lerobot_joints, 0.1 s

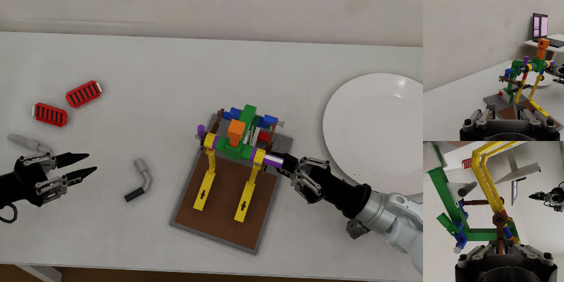R joints -18 41 -60 64 -80 -37 64, 497 -84 206, 34 91 22, -91 27 30, 12. L joints 28 -2 36 -102 -71 -9 32, 441 252 241, 54 -76 -37, -77 -62 16, 34. Camera 113 -1 1092, 42 3 -91, 8 -100 0
{"right_j1.pos": -18.1, "right_j2.pos": 41.1, "right_j3.pos": -60.3, "right_j4.pos": 63.9, "right_j5.pos": -79.7, "right_j6.pos": -36.7, "right_j7.pos": 64.1, "right_grip.pos": 14, "left_j1.pos": 27.8, "left_j2.pos": -2.3, "left_j3.pos": 36.2, "left_j4.pos": -102.2, "left_j5.pos": -71.4, "left_j6.pos": -9.4, "left_j7.pos": 32.2, "left_grip.pos": 38}

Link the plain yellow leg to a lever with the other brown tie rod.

{"right_j1.pos": -18.1, "right_j2.pos": 41.0, "right_j3.pos": -60.2, "right_j4.pos": 63.8, "right_j5.pos": -79.6, "right_j6.pos": -36.7, "right_j7.pos": 64.2, "right_grip.pos": 0, "left_j1.pos": 27.8, "left_j2.pos": -2.3, "left_j3.pos": 36.2, "left_j4.pos": -102.2, "left_j5.pos": -71.4, "left_j6.pos": -9.4, "left_j7.pos": 32.2, "left_grip.pos": 39}
